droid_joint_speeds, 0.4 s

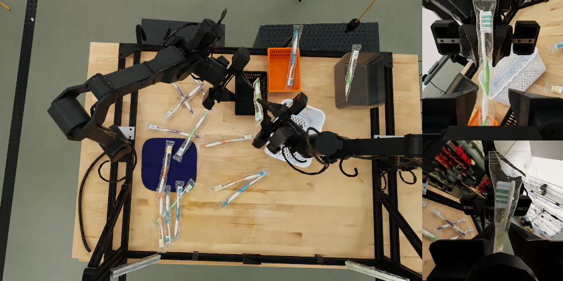R joints -2 109 52 62 36 -44, 119 32 229, 62 79 7, 55 -49 67, 17. L joints 42 96 62 -8 57 -97, 153 61 208, -38 -85 -36, -55 52 -66, 42. Camera -48 154 873, 10 0 -100, 3 -100 0

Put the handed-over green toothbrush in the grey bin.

[-0.19, -1.02, -0.24, -1.60, 0.15, 0.67, 1.00, -0.10, -0.25, 0.04, -1.34, -0.83, 1.23, 0.47]
